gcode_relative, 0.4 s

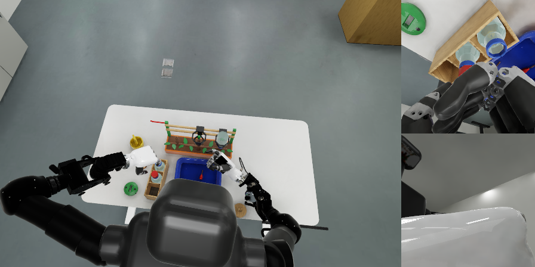R 355 -61 208, -14 58 80, 90 42 -15, 66, tips -37 117 193, -32 202 194, -41 131 146, -61 134 136, -82 139 129. L 309 187 162, -30 -27 -91, 65 -76 0, 45, tips 52 106 186, 55 185 196, 56 125 144, 76 130 135, 97 134 126. Camera -5 -34 1180, 44 2 -90, 8 -100 2

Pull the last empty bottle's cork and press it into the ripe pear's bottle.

T1 G91 G1 X2.5 Y0.5 Z-1.9 A1.7 B1.3 C-0.6 S71.3
T2 G91 G1 X0.0 Y0.0 Z0.0 A0.0 B0.0 C0.0 S50.1
